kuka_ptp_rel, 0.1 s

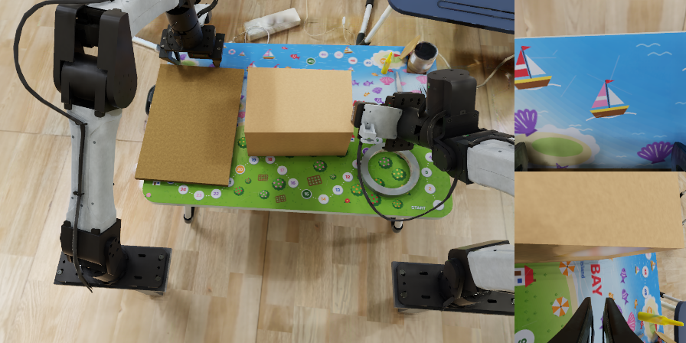R joints 16 76 26 10 -20 -73, 309 -164 80, 61 52 -60, 73 -7 68, 10. L joints -12 137 112 -60 -1 -11, 472 210 14, 9 0 -100, -3 -100 0, 90. Camera -116 -6 754, 39 7 -92, 7 -100 -5

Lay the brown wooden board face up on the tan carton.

R: PTP_REL {A1 1.19, A2 -1.41, A3 -0.78, A4 3.01, A5 4.09, A6 8.39}
R: GRIP(14.7)
L: PTP_REL {A1 -0.05, A2 -1.18, A3 -2.05, A4 -0.96, A5 0.41, A6 -0.88}
L: GRIP(90.3)
